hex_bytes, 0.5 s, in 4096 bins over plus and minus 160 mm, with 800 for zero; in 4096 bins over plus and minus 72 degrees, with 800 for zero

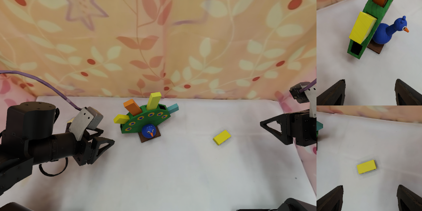R 301 384 178, -36 79 49, 93 26 27, 58. L -156 451 162, 60 68 41, 72 -24 -65, 53. Camera 574, 0 86 52, 100 0 0

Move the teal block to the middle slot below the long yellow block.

8008008008008008005978245DF8D571F980A86647
